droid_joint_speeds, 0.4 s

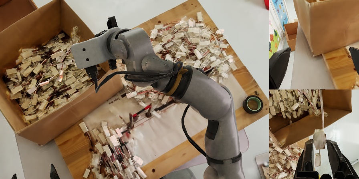R joints -122 -42 78 32 24 46 69, 408 -60 241, 57 17 -80, 82 -15 55, 19. L joints 31 60 72 -51 -105 55 11, 231 215 147, 92 -23 -32, -24 -97 1, 82. Camera 107 19 873, 25 -14 -96, -48 -87 0

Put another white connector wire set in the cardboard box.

[0.06, 0.56, -0.02, 0.58, -0.03, -0.13, -0.15, 1.00, 0.00, 0.00, 0.00, 0.00, 0.00, 0.00, 0.00, 0.00]
